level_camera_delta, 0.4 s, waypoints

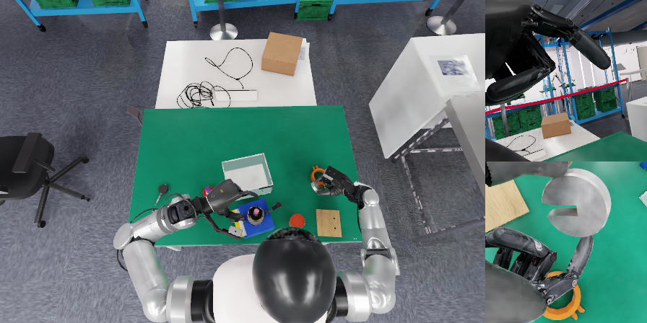R 322 1101 375, -86 47 -22, 4 48 88, 56, tips 36 121 126, 46 154 149, 30 99 79, 7 105 80, -18 110 73. L 2 852 226, 62 76 18, -55 59 -60, 81, tips 92 -95 126, 94 -159 139, 48 -91 76, 27 -99 79, 11 -103 74. Camera 1287, -2 91 42, 100 2 0

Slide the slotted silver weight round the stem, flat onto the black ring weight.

R417431456494475547456t500499501 L526494492557514508508t501502501i500499500
